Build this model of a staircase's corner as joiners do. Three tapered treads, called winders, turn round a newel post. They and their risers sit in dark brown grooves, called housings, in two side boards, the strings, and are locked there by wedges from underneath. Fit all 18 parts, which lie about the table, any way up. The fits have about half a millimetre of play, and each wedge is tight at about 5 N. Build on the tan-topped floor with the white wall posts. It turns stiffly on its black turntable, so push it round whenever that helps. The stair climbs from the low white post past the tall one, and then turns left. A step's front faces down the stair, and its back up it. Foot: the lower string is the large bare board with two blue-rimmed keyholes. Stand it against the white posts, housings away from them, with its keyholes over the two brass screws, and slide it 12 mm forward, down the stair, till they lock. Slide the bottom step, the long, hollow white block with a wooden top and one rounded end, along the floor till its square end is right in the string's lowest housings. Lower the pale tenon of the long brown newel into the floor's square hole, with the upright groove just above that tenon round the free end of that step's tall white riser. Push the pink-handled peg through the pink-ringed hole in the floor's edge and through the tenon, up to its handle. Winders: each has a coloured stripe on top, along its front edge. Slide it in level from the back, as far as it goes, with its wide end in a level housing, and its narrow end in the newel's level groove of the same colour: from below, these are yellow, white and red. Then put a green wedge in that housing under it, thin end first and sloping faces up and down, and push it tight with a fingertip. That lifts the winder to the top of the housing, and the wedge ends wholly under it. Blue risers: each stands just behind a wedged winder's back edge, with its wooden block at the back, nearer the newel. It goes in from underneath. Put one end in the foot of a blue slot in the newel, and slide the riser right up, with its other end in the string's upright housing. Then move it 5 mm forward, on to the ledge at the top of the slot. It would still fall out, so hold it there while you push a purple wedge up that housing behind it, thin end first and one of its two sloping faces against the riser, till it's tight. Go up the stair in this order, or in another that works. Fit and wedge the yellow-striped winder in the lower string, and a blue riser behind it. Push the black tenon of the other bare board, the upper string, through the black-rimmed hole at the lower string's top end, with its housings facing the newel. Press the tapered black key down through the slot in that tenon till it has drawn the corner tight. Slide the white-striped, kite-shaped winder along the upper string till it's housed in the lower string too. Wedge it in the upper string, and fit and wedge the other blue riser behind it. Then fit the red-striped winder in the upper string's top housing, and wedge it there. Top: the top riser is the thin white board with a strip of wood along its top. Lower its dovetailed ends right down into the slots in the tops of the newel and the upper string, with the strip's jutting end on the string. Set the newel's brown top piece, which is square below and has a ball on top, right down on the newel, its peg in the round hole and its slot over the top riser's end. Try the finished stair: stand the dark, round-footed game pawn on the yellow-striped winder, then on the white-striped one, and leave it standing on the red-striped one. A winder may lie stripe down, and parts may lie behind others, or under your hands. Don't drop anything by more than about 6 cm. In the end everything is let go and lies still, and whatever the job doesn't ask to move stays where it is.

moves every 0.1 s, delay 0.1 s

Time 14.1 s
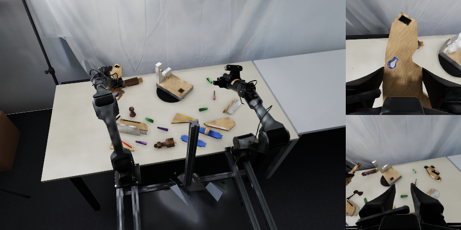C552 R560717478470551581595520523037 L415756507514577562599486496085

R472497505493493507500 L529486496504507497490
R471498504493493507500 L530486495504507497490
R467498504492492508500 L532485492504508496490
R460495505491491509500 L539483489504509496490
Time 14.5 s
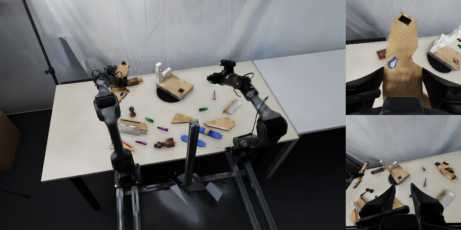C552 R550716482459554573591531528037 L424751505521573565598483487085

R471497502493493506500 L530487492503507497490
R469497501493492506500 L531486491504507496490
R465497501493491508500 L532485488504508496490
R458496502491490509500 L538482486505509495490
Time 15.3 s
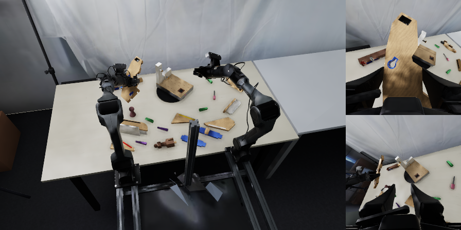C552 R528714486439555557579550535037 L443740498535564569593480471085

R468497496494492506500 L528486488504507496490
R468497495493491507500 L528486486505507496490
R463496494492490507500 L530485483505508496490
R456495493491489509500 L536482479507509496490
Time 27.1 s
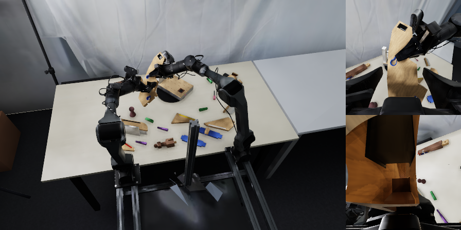C552 R471717484412545512546579540018 L467716472560539570580483442096

R500498500 L501502499
R500498500 L501502499
R500498500 L501501499
R500498500 L501501499
R500498500 L500502499
L500501499
L501501499
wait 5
R507498500505504499490
R514496500510508499490
R524503497515510496490
R530512494519511492490
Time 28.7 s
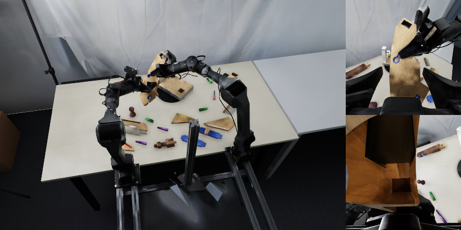C552 R475714483413544521549576543018 L468716472560539570580482442096

R535519491520510490490
R538522491520510489490
R528517495515507491490
R528516495514506491490
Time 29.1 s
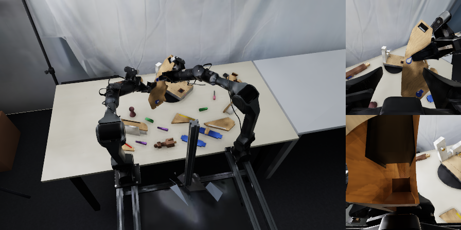C552 R486719479420547538560562551018 L468716472560539570580482442096

R532517493515506490490
R529516494514505491490
R531517494515505490490 L506490500498501498460
R534518493516505489490 L513480501496502496460
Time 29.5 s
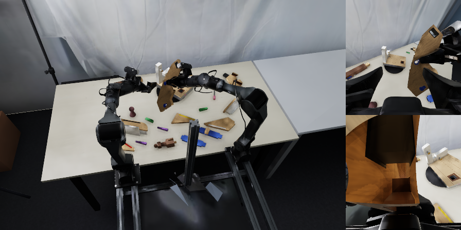C552 R496723476426547548568550554018 L468716472560539570580481442081

R532516493515504490490 L515476501497502495460
R533516494515504490490 L518470501495502494475
R536517493515505490490 L520466501493502493488
R533516494515504490490 L519467501492502493500
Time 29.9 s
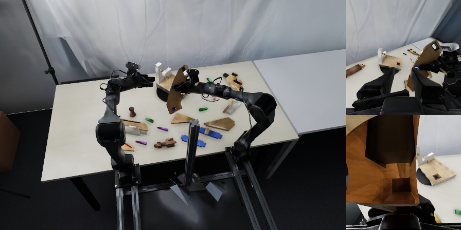C552 R506727473432546557573537557018 L472708472563539567577474442038

R531515497516504488490 L519467499491500493500
R529514500517504487490 L520466498489499493500
R524511502515504488490 L516472499491499494500
R519510509515505487490 L515470498490497494500
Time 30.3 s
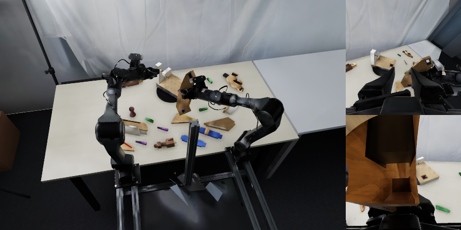C552 R517732471440543567579517559018 L479695471567541562574461445037

R516509514516505486490 L516468497489496493500
R512508512513504488490 L512473498491496494500
R511508513514504487490 L511471496491494494500
R510509514516503485490 L512467495490493493500
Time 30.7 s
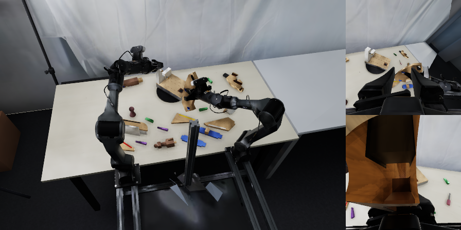C552 R521732474447538576583502556018 L483686469567543560573451453037

R508509511513502487490 L509474497492493494500
R508506511515502486490 L509477497491492493500
R509505511517502484490 L510478497489490493500
R510503512520502481490 L517493501484490492500
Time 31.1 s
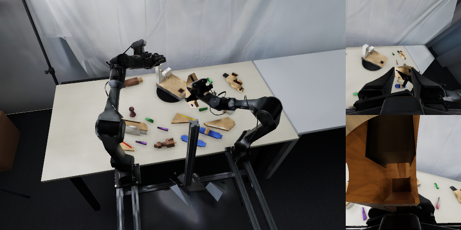C552 R524733478454533583584484553018 L487677467565545561573441466037

R511502511521502481490 L522510504481490493500
R509500509520502481490 L526526507480492495500
R507499507519502482490 L527533508481492496500
R505499505516501485490 L522525507486494497500
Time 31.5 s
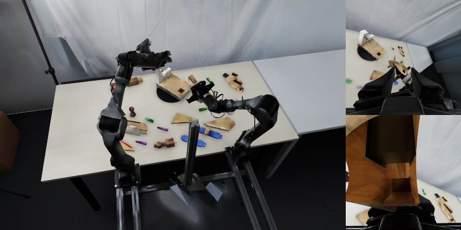C552 R527732481461523589580461545018 L495683467562555556571431489037

R505498503515501486490 L522525505488494498500
R504497502515501486490 L525528504487493499500
R503498501515501486490 L524528504488493499500
R502498501514500487490 L525529504488492499500
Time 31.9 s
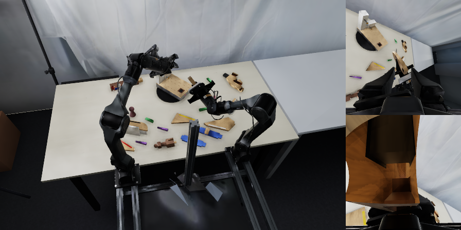C552 R529730482465516592577449538018 L501691466560562551571430503037

R502498500513500488490 L527530503488492499500
R501498499512500489490 L528530502489492499500
R500499499509500492490 L526529501491493500500
R499501499506499494490 L523525502493493500500
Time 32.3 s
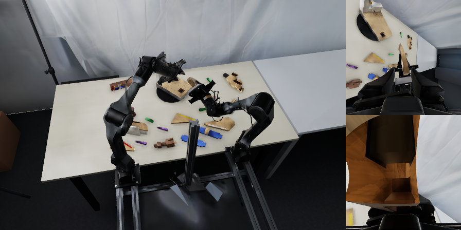C552 R530729482468509594573438531018 L509702464555570545570432520037

R498502499504499495490 L521520502495494500500
R498503499503499495490 L518516503497495500500
R498503499503499495490 L515513503498497500500
R498503499503499495490 L510508505
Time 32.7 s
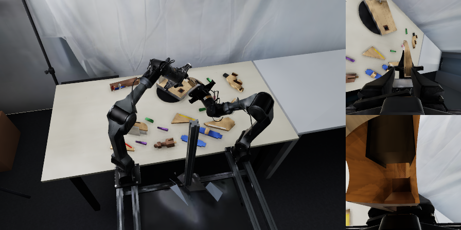C552 R530729482468508594572437530018 L515709463551575542569435531037

R497503499503499496490 L510508505
R497502499503499496490 L512509506
R497501499503499496490 L513511506500500500500
R497500499503498496490 L514512505
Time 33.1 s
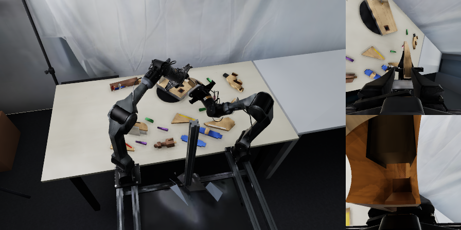C552 R531729482468509594571437530018 L515710464551575543569435532037

R496499499504498497490 L515513504
R495498499504498497490 L515514504
R494497498504498497490 L514513503
R493496498505497497490 L513512502
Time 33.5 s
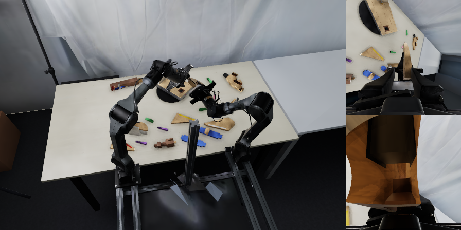C552 R532731483470510595572437530018 L516711465550574544568435533037

R493496498505497497490 L512512501
R493495498505497497490 L511512500
R492495498505497496490 L511511500
R492495498505497496490 L511511500
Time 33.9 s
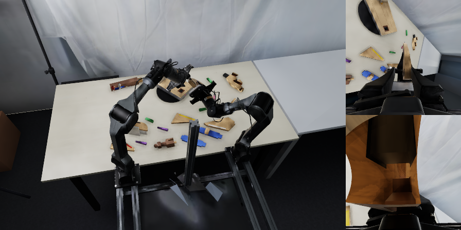C552 R532731483470510595572437530018 L517711465550574544568434533037

R492494498505497497490 L511511500
R492494498505497497490 L511511500
R492494498505497496490 L511511500
R492494498505497496490 L510510500
R491494498505497496490 L509510499
R491494498506496496490 L509510499
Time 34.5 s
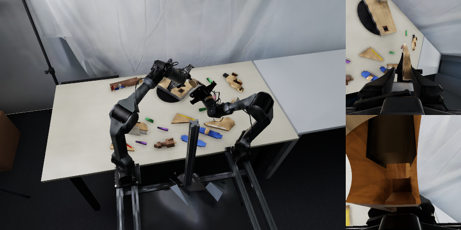C552 R533731483470511595572437530018 L517711466550574545568434533037

R491493498506496497490 L509510499
R491493498506496497490 L509510498
R490493498506496497490 L508509498
R489492498506496497490 L507508498
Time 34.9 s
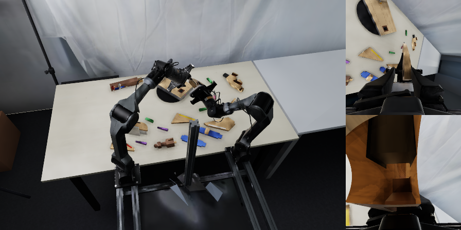C552 R533732483471511595572438530018 L518712466551574545568434532037

R489491498506496496490 L507508498
R489491498506496496490 L507508498
R489491498506496496490 L507507498
R489491498506496496490 L507507497
R489491498506496496490 L507508497
R489491498506496497490 L507507497
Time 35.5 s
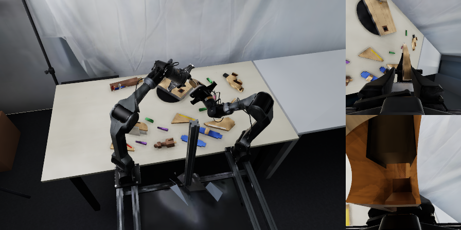C552 R533732483471511595572437530018 L518712466550574545568434532037

R489491498506496497490 L507507497
R490492498505497498490 L507507497
R491492498505497498490 L508507497
R491492497505497498490 L508507497
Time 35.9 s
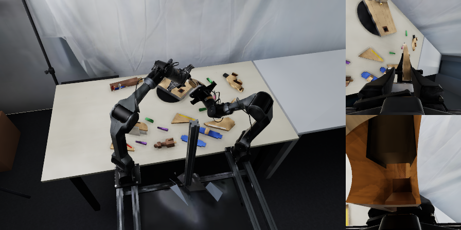C552 R533732483470510595571436529018 L517712466550574545568434532037

R491492497504497498490 L508507497
R491492497504497498490 L508507496
R491492498504497498490 L508507496
R491492498504497499490 L508507497
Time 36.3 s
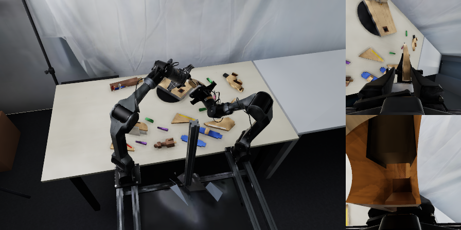C552 R533732483470510595571436529018 L517712467550574545568434532037

R491492498504497499490 L508507497
R491492498504497499490 L508507496
R491492498504497499490 L508507496
R491492498504497499490 L508507496
R491492498504497499490 L508507496
R491492498504497499490 L514512500497503499500
R491492498504497499490 L519516503497503499500
R491492497504497499490 L519516503497503499500
R496495499503498499490 L516512505499503499500
R505502501 L509499509502501497500
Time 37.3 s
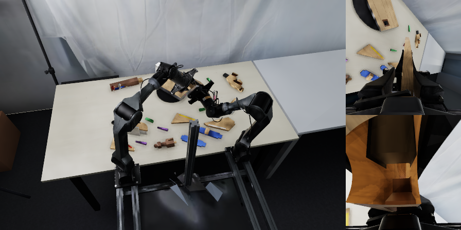C552 R528728482465506593568433530018 L523720466550578539570438534037

R507504502 L508495510503501497500
R507504502499503501490 L508494510503501497500
R506504501 L508496510503501497500
R506504501 L507497509503500497500
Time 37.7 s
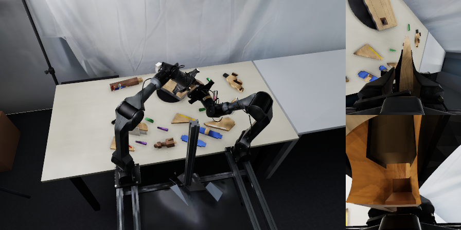C552 R529729482466507594569434529018 L525721468551577539570437533037

R504504500 L506498510503500498500
R503503500 L507499512503500498500
R503503500 L507500512503500498500
R502502499 L506499510503500498500
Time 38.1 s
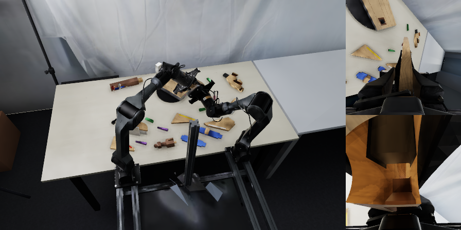C552 R530729483468508594570435529018 L526721469552576539570436532037

R500501498 L504498509503499498500
R500500498 L504498508503499498500
R500500498 L504498508503499498500
R499500498 L503498508502499498471
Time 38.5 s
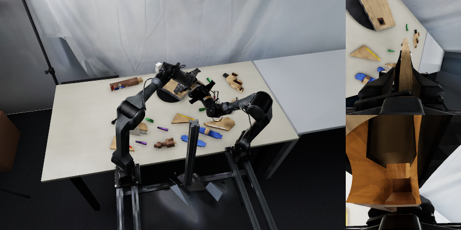C552 R530730483468508595570435529018 L526721469552576540570436531037

R499500498 L503499508502499499471
R499500498 L502499507502499499486
L501500507501499499490
R500499498 L501500507501499499490
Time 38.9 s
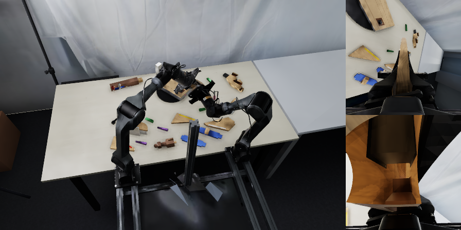C552 R530730483468508594570435529018 L527720469552575540570435531018

L501500507501499499490
L501500507
L501500507
L501500507
L501500507
L501500507
